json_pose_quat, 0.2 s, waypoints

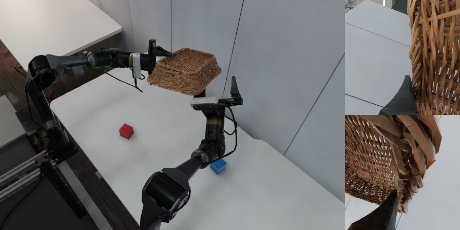R 473 -127 475, 70 60 39, 46 -79 40, 98. L 414 43 472, 50 -86 11, -26 -27 -93, 66. Camera -86 -516 1121, 42 47 -78, 74 -67 0
{"right": {"position": [0.473, -0.127, 0.475], "rotation": [0.109, -0.462, -0.301, -0.827], "gripper": 0.098}, "left": {"position": [0.414, 0.043, 0.472], "rotation": [0.056, -0.289, 0.601, -0.743], "gripper": 0.066}}

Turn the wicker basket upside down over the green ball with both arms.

{"right": {"position": [0.466, -0.112, 0.467], "rotation": [0.117, -0.444, -0.311, -0.832], "gripper": 0.099}, "left": {"position": [0.415, 0.045, 0.476], "rotation": [0.055, -0.291, 0.598, -0.745], "gripper": 0.029}}
